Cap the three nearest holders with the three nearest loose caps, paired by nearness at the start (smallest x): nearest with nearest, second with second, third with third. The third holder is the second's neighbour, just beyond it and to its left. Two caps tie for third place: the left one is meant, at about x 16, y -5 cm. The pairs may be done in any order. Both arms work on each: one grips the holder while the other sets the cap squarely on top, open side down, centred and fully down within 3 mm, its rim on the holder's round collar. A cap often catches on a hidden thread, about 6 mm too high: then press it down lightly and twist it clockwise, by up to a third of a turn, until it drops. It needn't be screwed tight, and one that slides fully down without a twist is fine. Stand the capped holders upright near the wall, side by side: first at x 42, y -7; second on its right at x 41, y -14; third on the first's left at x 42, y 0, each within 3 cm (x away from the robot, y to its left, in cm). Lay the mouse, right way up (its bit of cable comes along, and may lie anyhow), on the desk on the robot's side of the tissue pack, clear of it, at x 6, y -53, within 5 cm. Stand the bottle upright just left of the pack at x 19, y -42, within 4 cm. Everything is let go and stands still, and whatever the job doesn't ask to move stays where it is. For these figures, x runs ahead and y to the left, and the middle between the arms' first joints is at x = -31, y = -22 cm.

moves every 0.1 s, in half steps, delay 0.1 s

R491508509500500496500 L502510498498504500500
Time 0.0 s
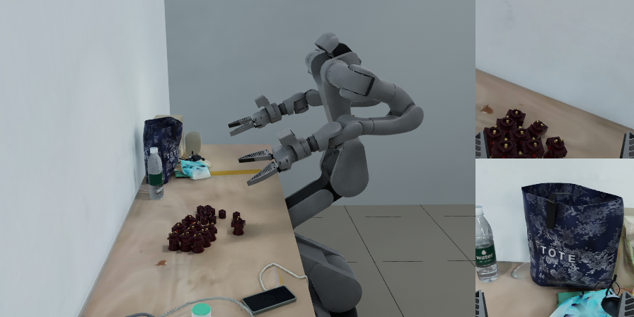C521 R488655765407537492491500600119e648617760 L501654632408536487476472593119e663613666

R484518518501500492500 L504522498496508500500
R460530535500498484491 L508546497490516499488e516494429
R442544551501498478491 L513564495486524498488e517492403
R425546558501498476488e327658564 L517582496482530496483
R418550561501498474491e299634585 L517588496480534498489
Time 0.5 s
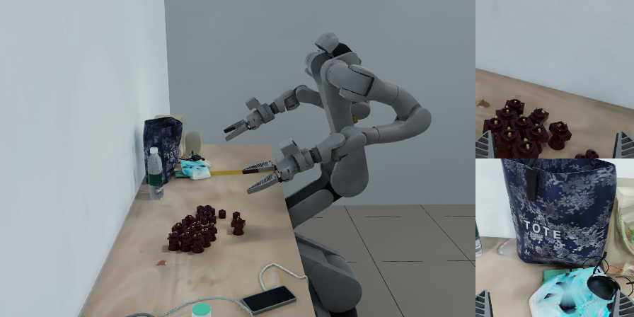C521 R480668777416554492491500600104e630635769 L504667631407537498491482598100e665613654

R416550565503496474487 L517592494478534497483
R413548568503496472491 L517592492480534498488
R420546567503496474489 L515582492482532498486
R423558588508498469493e364446683 L513574489482528498491
R433546587509500473495e384444643 L509552493488520499493
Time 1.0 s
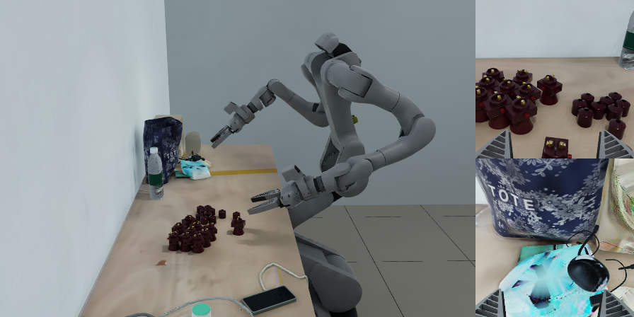C521 R464682788431571489487503599083e595648792 L509690630410541518519498598073e662616639

R447526574508502481500e412450596 L505532495492512499500
R469502541507502495500 L500514496494506499500
R489496509 L498504498
R496498498
hold
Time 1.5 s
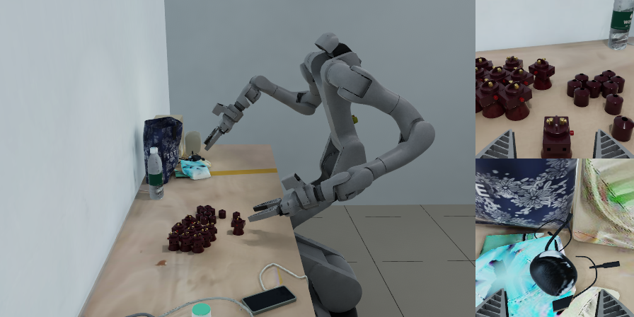C521 R457685797436577492487500599081e583638812 L510694630412542521524502597071e659618634

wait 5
R496502502500494500500
R494506501500488500500
R489516509502476498500e517424579
R485522508502466498500e510404590
R482526520504460498500
R482530514504456496500
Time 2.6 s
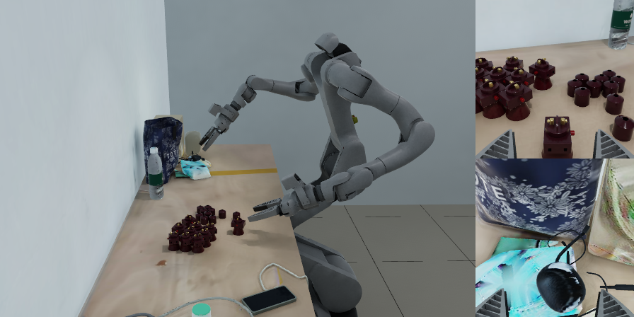C521 R453688797440576476465502594081e582627822 L510694630412542521524502597071e659618634

R478528516504458498500
R474522517504458500500
R468516512504466502500
R463510510504472502500
R462510501502484504500e454522484
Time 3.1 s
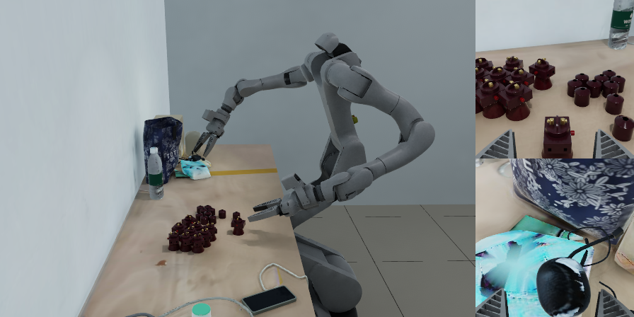C521 R450698797454578458435503576081e572616829 L510694630412542521524502597071e659618634

R454504499501494506500e467540476
R470516480
R475514487
R484506496500502502460
R492498499500500502460
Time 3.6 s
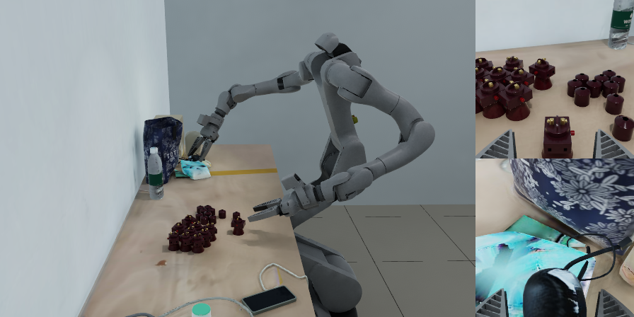C521 R443701795453577457433501574060e566621825 L510694630412542521524502597071e659618634

R498498502502500500479
R500500502502500500482
R500500502500500500482
R500500502500500500482
R504486500
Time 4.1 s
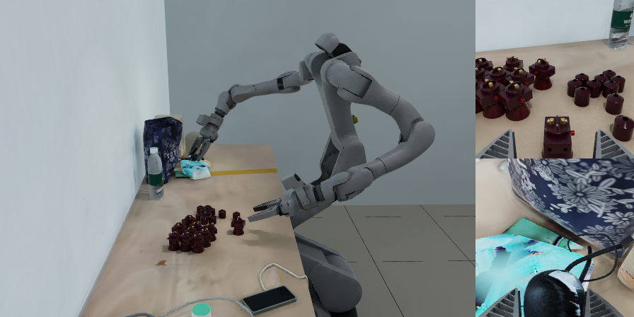C521 R442700796452577457433500575057e566620826 L510694630412542521524502597071e659618634

R508470501
R516470500
R520474500e514498504
R514488500e508506497
R513506495
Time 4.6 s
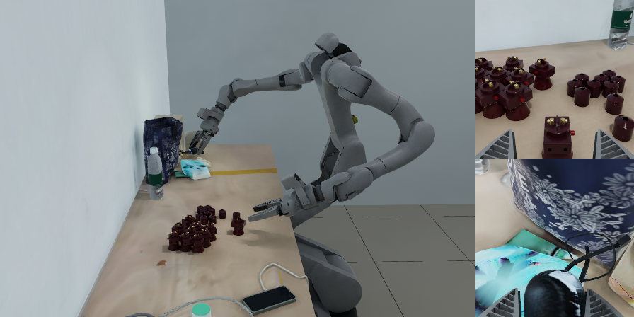C521 R444693796452577457433500575057e567619827 L510694630412542521524502597071e659618634

R508508497
R506506499
R504504498
R504504500
R504504500
R502502500
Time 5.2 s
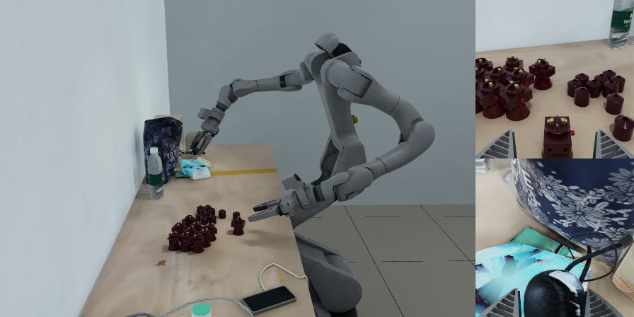C521 R445693796453577457433500575057e568619826 L510694630412542521524502597071e659618634

hold
hold
hold
R513500491500506500490
R526500483500512500490
R566510455498522498490
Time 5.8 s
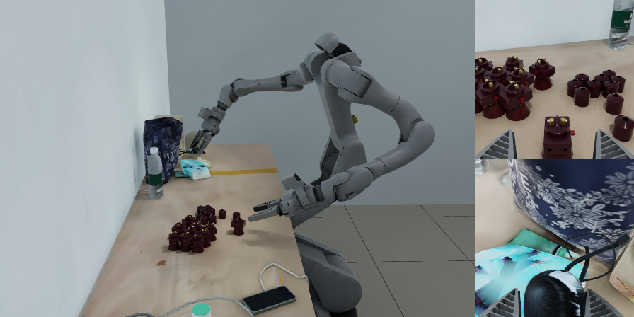C521 R446691794448576461439498579057e576624824 L510694630412542521524502597071e659618634

R592512440498532496490
R620524426497536494490
R622518422496540496490
R618512421496542498490
R610508422496542500490
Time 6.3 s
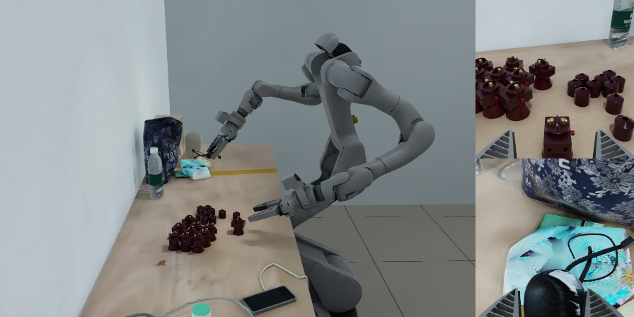C521 R470693780440577480467498594057e596635813 L510694630412542521524502597071e659618634

R588534436496530500490
R566556455496520500490e592490454
R540566489498512500490e570466504
R528570499
R513552506
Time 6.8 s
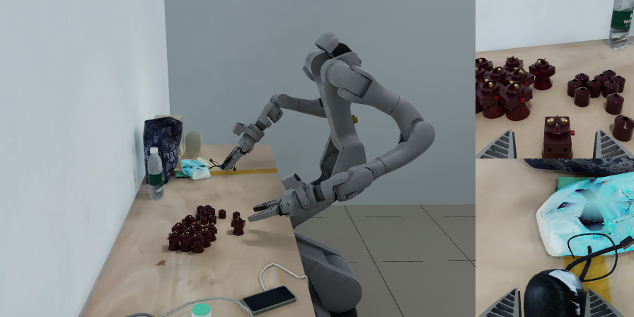C521 R484706771437577489483500599057e614640797 L510694630412542521524502597071e659618634

R508532501
R502514500500500500524
R500506500500500500524
R500500500500500500519
hold
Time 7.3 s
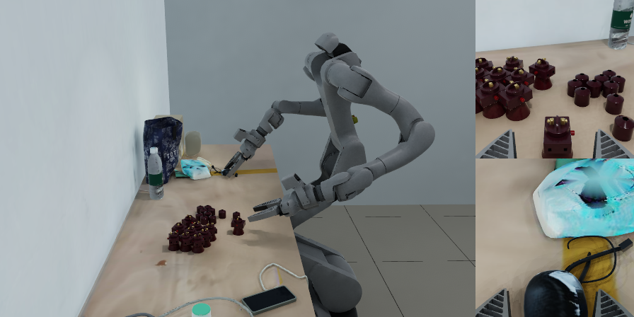C521 R485711772437577489483500599079e616639798 L510694630412542521524502597071e659618634

hold
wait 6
R502484500
R502468500
R499434494
R493406487500498502500
